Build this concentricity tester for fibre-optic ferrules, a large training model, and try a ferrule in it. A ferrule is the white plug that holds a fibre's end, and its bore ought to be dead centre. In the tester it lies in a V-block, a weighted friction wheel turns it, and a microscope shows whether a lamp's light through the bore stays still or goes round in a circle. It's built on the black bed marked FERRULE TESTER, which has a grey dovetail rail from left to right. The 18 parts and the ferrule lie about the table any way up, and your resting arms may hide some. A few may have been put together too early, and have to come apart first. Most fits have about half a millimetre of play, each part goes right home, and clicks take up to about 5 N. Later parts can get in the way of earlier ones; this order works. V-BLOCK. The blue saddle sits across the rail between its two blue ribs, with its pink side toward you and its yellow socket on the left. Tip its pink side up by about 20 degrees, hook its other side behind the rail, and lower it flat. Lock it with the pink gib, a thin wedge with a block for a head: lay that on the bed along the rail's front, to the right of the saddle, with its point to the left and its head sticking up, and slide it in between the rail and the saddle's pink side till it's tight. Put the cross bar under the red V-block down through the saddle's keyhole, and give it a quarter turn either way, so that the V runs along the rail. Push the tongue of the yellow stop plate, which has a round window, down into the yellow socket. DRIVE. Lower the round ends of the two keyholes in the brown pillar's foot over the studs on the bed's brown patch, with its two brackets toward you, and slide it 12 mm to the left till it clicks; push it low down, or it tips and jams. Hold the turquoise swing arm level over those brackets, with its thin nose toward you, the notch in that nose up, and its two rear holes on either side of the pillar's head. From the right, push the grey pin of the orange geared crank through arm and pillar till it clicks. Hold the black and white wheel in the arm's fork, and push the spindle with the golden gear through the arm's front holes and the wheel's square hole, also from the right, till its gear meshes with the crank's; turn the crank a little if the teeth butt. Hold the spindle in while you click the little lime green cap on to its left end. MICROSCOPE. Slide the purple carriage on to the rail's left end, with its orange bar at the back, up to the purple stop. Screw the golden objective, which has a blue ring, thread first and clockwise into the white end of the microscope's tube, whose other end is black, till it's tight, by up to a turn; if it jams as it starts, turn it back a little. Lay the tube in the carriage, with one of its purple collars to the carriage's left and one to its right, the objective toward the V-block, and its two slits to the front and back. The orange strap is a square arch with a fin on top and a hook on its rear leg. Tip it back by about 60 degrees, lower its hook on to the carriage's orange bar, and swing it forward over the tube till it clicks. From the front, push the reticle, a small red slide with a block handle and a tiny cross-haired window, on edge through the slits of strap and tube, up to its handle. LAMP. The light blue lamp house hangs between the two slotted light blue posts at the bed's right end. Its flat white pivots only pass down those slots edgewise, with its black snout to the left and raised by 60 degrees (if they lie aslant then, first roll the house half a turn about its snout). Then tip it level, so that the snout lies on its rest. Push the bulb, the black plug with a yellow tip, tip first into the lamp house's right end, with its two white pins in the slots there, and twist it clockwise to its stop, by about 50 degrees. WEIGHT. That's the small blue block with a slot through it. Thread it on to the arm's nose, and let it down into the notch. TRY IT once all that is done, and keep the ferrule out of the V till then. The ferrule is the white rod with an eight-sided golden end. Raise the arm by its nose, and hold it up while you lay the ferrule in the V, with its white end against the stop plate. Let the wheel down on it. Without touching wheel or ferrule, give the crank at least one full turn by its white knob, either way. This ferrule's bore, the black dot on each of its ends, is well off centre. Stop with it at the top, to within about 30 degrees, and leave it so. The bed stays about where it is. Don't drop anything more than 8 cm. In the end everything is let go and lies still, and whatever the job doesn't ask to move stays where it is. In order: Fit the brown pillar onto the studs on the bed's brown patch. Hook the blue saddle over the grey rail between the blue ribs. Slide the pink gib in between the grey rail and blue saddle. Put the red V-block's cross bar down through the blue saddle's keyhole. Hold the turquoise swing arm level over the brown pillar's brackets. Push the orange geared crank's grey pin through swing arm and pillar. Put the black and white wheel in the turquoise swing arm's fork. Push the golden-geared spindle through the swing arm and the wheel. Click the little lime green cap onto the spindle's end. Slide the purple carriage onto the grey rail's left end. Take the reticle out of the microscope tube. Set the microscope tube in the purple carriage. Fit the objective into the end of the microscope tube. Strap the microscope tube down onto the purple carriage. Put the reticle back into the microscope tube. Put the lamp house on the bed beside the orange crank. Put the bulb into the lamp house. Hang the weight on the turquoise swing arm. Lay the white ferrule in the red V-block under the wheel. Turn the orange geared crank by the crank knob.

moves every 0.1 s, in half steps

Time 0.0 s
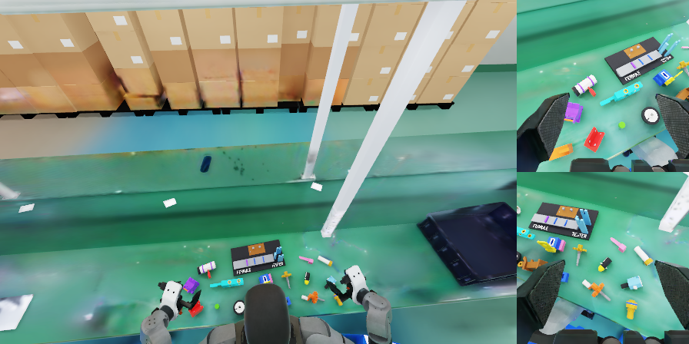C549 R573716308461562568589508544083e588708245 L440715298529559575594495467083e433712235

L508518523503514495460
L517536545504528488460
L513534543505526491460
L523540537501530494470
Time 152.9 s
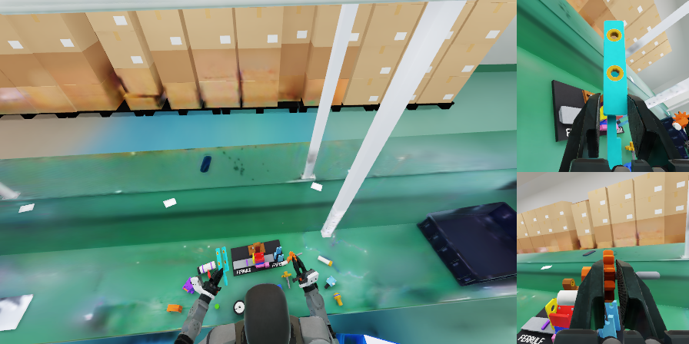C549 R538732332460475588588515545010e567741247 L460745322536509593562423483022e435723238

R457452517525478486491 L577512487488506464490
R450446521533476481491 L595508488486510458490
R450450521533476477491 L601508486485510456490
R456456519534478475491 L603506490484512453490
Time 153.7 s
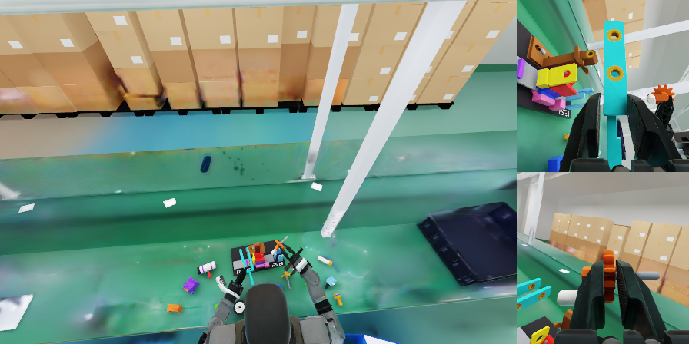C549 R522718339430461560571472564010e569742268 L487748324545502589518402493022e449740240

R477484513522492480491 L570516497488516475490
R475480514527490476491 L571516499490516476490
R466478516535488469491 L572514502490514476490
R468484517533488468491 L561514496490514481490e540524510
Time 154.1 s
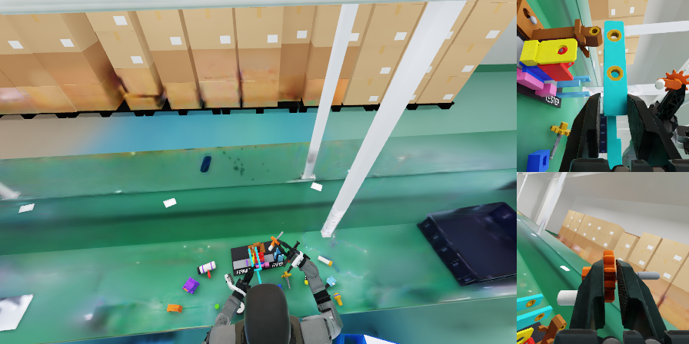C549 R517716341421464549561452563010e568741276 L495751325549502587507400499022e453744243

R469492515532488465491 L551510493494512486490e536518501
R471494516532490465491 L544504494497512489490
R474498515531490464491 L532512492498510495490
R474500515529490463491 L525516491503508495490
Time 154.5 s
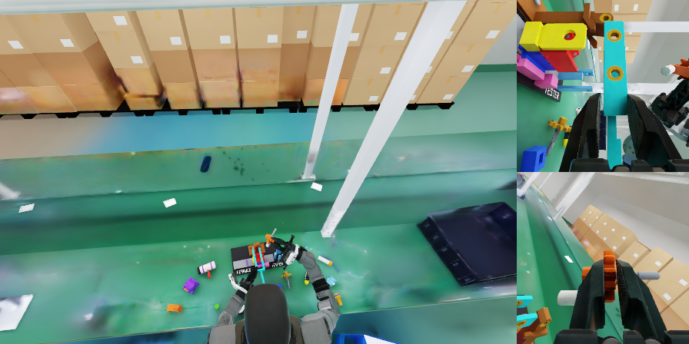C549 R511716343410476537543430557010e568737285 L499754326551503586502400502022e457746244

R478504515527490462491 L524510490503506495490
R478506515527492462491 L524500490502506496490e522506493
R483510516527492462491 L524488490503506495490e523506492
R483512516525492461491 L521488491504506497490
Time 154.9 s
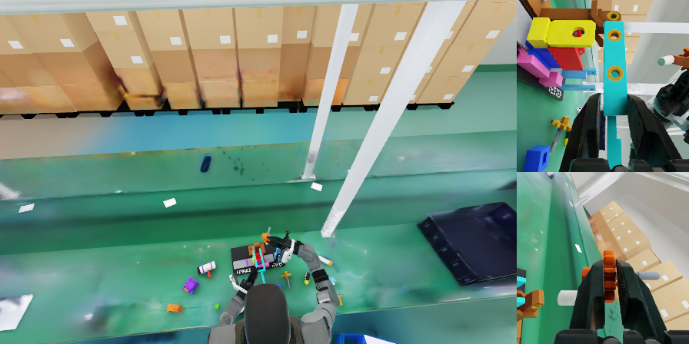C549 R507720345404493529520415548010e567733292 L499756326551502586501400502022e459747244

R487514516524492460491 L521490491503508499490
R489516517524492460491 L521492491504508497490
R495518518522492459491 L520490493502506496490
R497518519522494459491 L514490494e517504493
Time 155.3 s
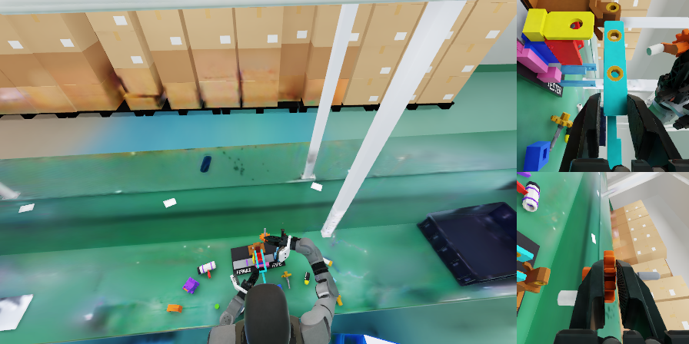C549 R506725347404515523495408538010e566728298 L501755325554502584501400502022e460747243

R501520519519494460491 L506494497e517504493
R502520517519494460491
R508520518520494459491
R510520519518494458491
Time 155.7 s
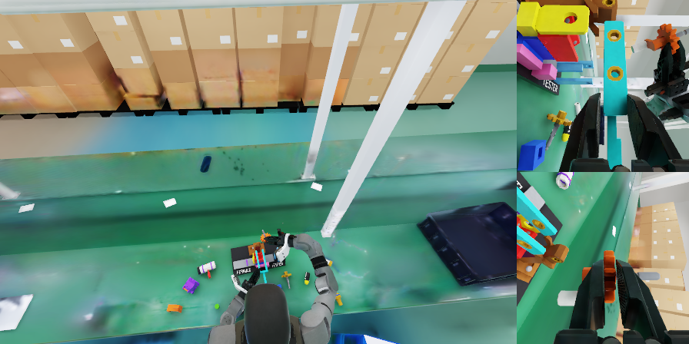C549 R506732348410538521469409528010e565723302 L502755325554501584500400501022e461747243

R514520521518494458491
R515522522516496458491
R520522522516496458491
R521520520516496458491
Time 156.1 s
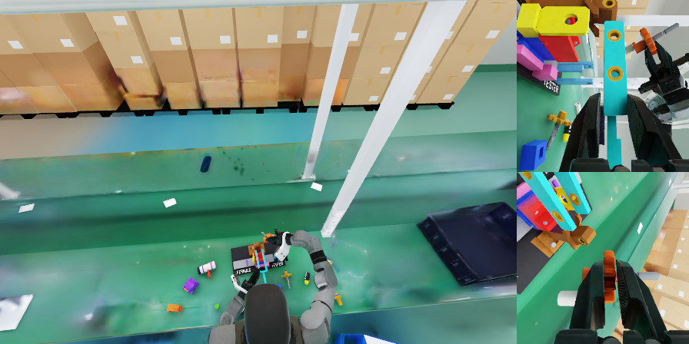C549 R509739350422559520444420520010e564718305 L502755325554501584500400501022e462747243

R523518521517496457491 Le515502497
R524516519517496457491 Le516504495
R524514522516496458491
R524514522516494458491
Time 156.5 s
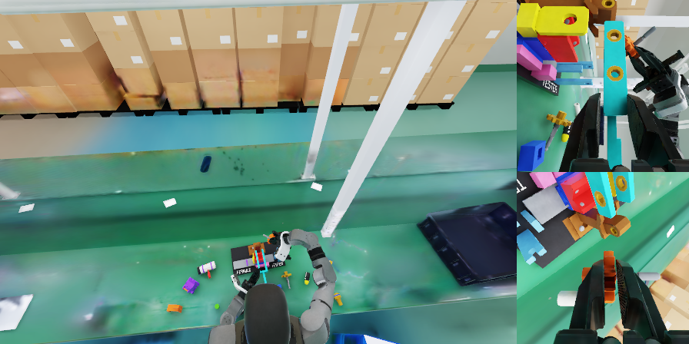C549 R514746352440577522423437512010e562715307 L502755325554501584500400501022e463748242

R523514521516492458491
R520514518516492458491
R516514517516490458491
R511512517517488459491
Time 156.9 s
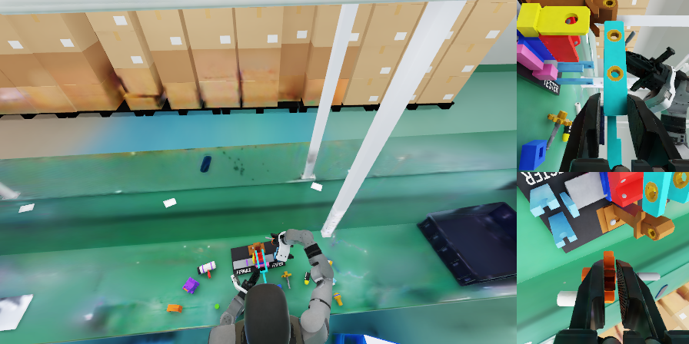C549 R519752353461589523409460503010e559712309 L502755325554501584500400501022e463748242

R506510514517486459491
R506510514516486461491
R500498513513490475491 Le513502498
R495494513513490480491 Le515502497
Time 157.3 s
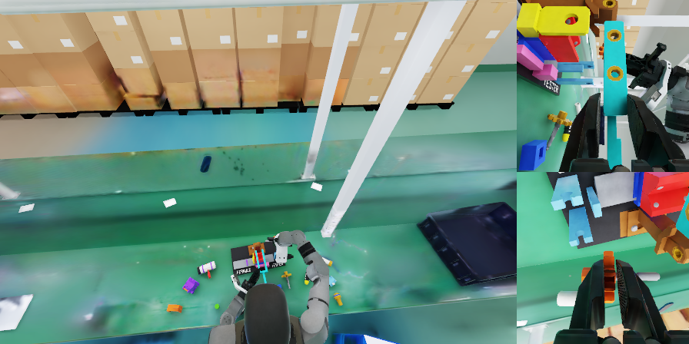C549 R521756354479594526402480493010e556711310 L502755325554501584500400501022e464748242

R493494512512490482491
R489492512512488482491
R487490511510490485491
R489490512509492487491
